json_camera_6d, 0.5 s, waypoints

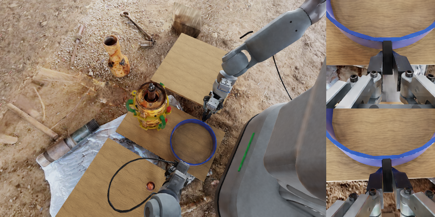R 196 52 878, -28 77 58, -88 -45 17, 12. L 78 249 799, 27 -15 95, 88 45 -17, 12. Camera 917, 0 -37 -93
{"right": {"position": [0.196, 0.052, 0.878], "rotation": [-0.386, 0.464, -0.797, -0.879, -0.446, 0.166], "gripper": 0.012}, "left": {"position": [0.078, 0.249, 0.799], "rotation": [0.404, -0.880, -0.250, 0.875, 0.451, -0.174], "gripper": 0.012}}

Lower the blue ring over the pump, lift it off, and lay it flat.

{"right": {"position": [0.196, 0.053, 0.885], "rotation": [-0.386, 0.465, -0.797, -0.880, -0.446, 0.166], "gripper": 0.000}, "left": {"position": [0.079, 0.251, 0.805], "rotation": [0.404, -0.880, -0.250, 0.875, 0.451, -0.174], "gripper": 0.000}}
